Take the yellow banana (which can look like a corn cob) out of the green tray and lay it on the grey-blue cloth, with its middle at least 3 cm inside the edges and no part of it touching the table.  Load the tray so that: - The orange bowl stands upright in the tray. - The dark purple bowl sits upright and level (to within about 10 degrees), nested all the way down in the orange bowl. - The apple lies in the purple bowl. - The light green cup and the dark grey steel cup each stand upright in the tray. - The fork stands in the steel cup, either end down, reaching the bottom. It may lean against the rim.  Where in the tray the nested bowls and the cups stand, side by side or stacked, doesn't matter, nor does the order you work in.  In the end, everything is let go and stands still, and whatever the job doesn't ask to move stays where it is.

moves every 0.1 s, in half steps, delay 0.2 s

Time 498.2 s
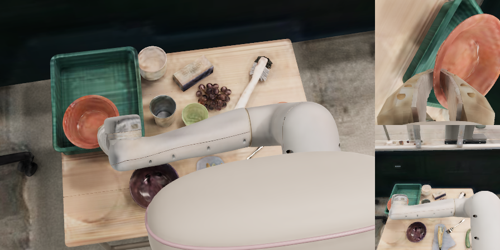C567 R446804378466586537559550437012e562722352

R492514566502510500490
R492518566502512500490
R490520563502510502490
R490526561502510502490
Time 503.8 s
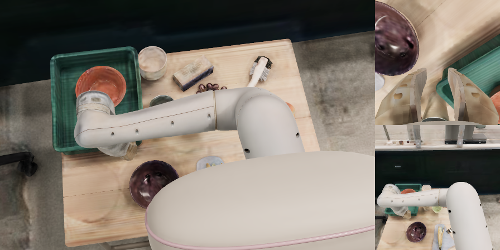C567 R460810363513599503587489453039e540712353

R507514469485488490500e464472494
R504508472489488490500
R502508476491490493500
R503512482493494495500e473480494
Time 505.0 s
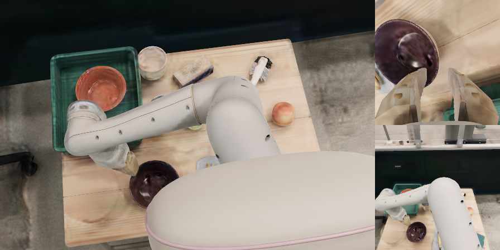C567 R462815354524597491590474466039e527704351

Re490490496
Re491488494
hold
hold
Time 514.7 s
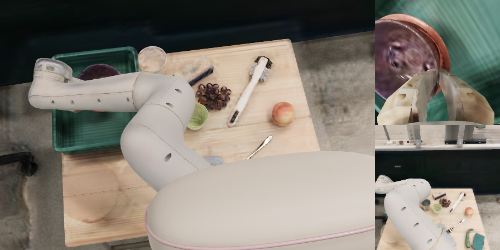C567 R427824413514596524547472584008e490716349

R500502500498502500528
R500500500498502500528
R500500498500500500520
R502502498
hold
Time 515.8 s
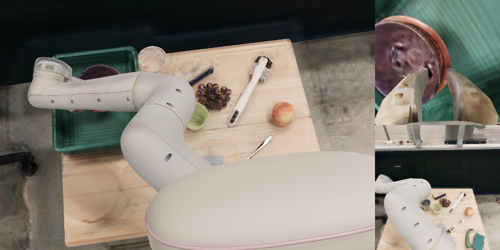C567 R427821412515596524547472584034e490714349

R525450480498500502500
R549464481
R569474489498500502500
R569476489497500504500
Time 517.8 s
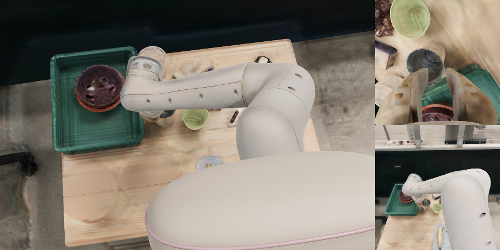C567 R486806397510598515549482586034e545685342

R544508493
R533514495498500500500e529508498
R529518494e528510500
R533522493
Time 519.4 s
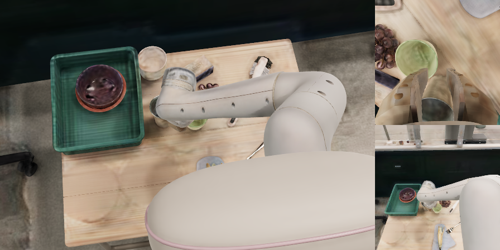C567 R504816393508599513549485586034e557687341

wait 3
R504518503
R503532505
R504534503
R502520500
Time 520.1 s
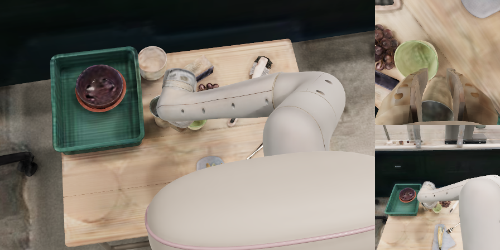C567 R504820394508599513549485586034e557688342

R500514502
R500516502
R500516502
R498512502
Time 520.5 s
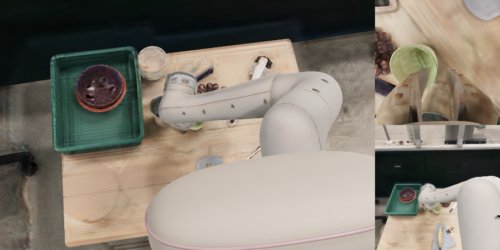C567 R505823394508599513549485586034e556690343

R498510502
R497510504
R497510504
R496510501
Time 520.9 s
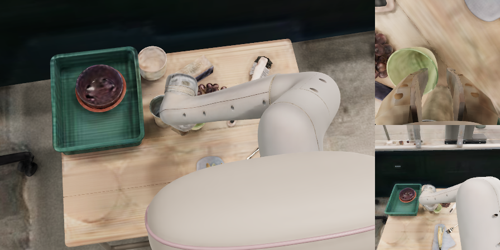C567 R505826394509599513549485586034e556692345

R496506501
R496502501
R496500501
R496500501
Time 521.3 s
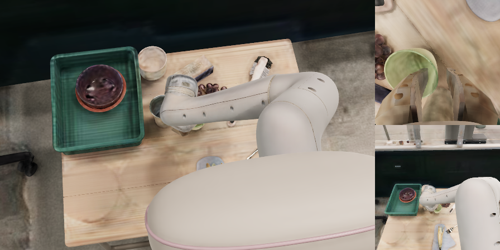C567 R505828394509599513549485586034e556693345

hold
hold
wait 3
R500500500500498500465
R500500500500498500465
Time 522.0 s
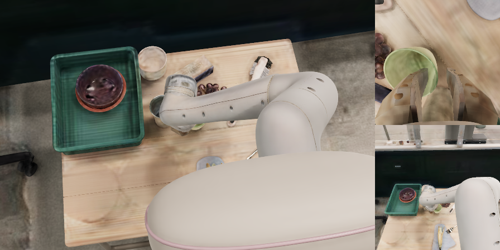C567 R505828394508599513549485586034e555693345

R500500500500500500479
R500500500500500500494
R500500500500500500495
R500500500500500500495
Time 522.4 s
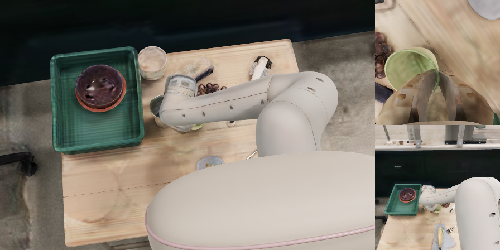C567 R505828395508599513549485586006e555693345

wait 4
R500482500
R500466500
R500444502
R500432502
R499426504
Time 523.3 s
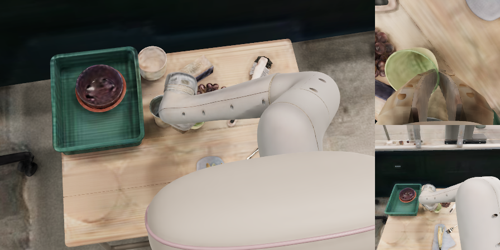C567 R505824394509599512549485586006e556691344

R497424504
R491424503
R484426501502504502495
R472430500502508502495
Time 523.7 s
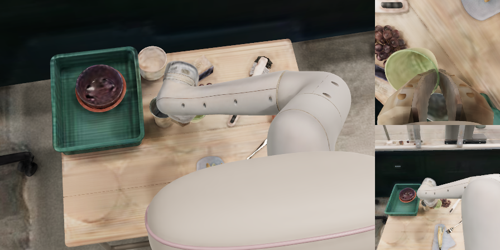C567 R505810394509599512549485586006e559684339

R460436500502508500495
R446446498500510500495
R436454496500512502495
R432464495502512502495
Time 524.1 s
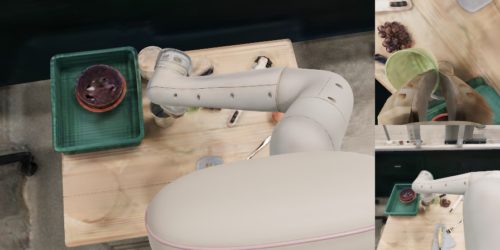C567 R500797394510599512554485583006e557680335

R432472495502514500495
R428482495500514500495
R426490492498514502495e452518521
R426500492498514500495e450522522
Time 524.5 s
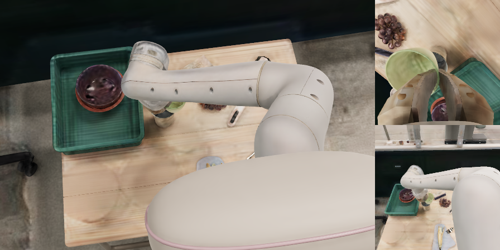C567 R487790394510599512563484576006e549680337

R424506492500514500495
R425514490500514500495
R430516493500514500495
R430522493500514500495
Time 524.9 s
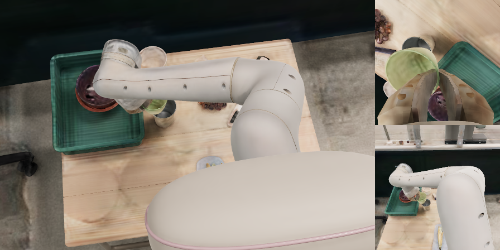C567 R472790392511599510572485568006e539683341

R432528493500514500495
R434536492498512500495
R438540492498512498495
R444546493500512498495
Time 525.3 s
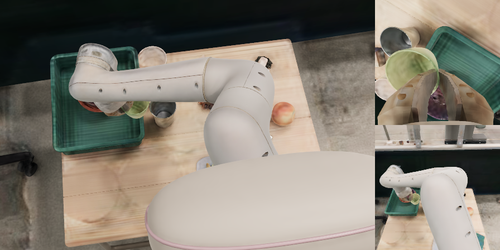C567 R457796392512599509580485559006e526689345

R449550492500510500495
R458558495500508500495
R464562496500506498495
R478566497
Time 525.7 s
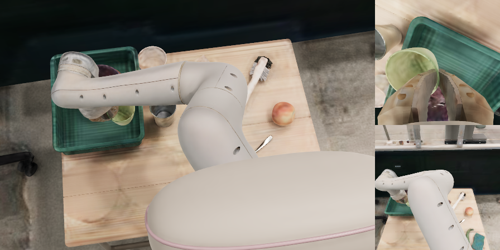C567 R448804391513599508584485552005e516695347

R488560496500502500495
R496544499
R500534500
R500532500
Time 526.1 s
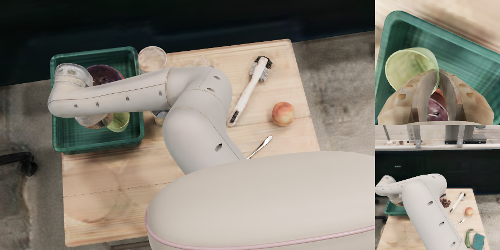C567 R444817390513599507585485550005e510702350

R502528500
R502524498
R500514500
R502512500
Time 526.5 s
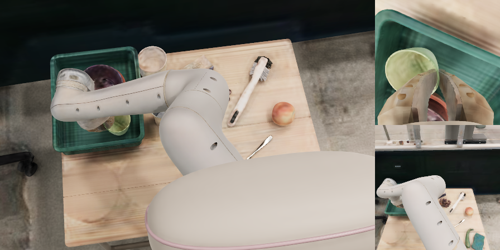C567 R443822390513599507585485550005e508705351

R500512500
R500512500
R500510500
R500510500
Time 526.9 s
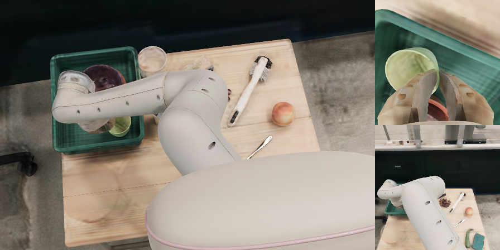C567 R444824390514599507585485550005e508706351

R500510500
R500508500
hold
hold
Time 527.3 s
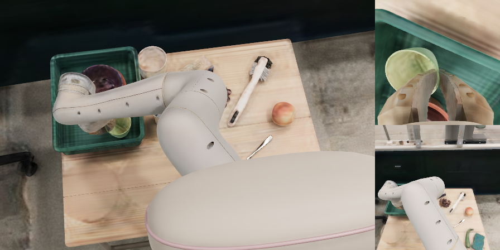C567 R444826390514599507585485550005e507707352

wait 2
R500500500500500500531
R500500500500500500531
R500500500500500500522
R500500500500500500505
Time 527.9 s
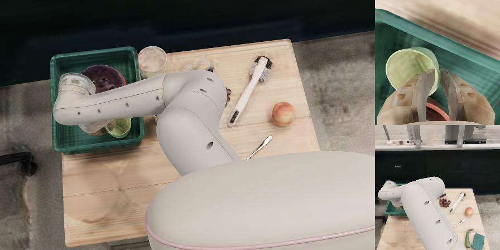C567 R444826390514599507585485550022e507708352

hold
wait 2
R498478498
R494458497
R498440500
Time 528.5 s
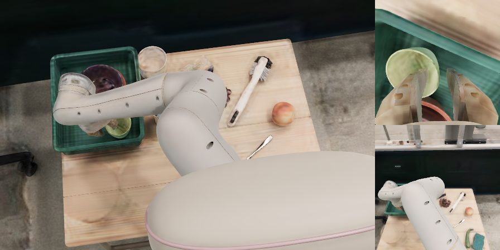C567 R444826390514599507585484550035e507707351

R504434501498498502500
R526446512495496505500
R549460524495496507500
R566472531497496508500
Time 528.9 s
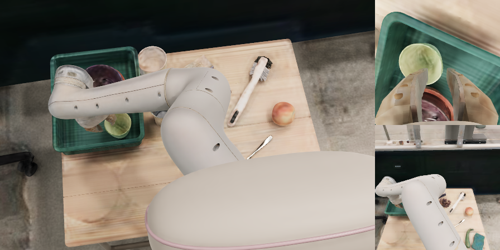C567 R444816390513599506584485552035e511702350

R566476529495496507500
R569480527495496505500
R568482529495496507500
R569484527495496507500
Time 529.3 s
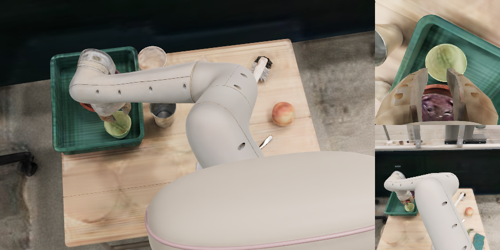C567 R458810396508600504582491556035e524698350

R570486529495498507500
R569488527495496507500
R568488529495496507500
R566490531495498507500
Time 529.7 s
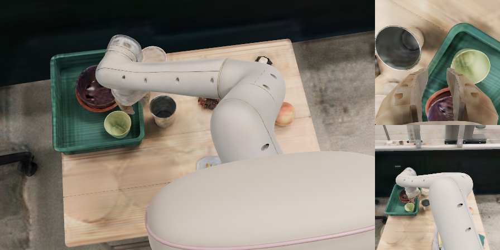C567 R469808401504600500580497560035e535697350

R564492528497498508500
R542496519
R536500514497500504500e534512501
R532500513497496504500e532514503
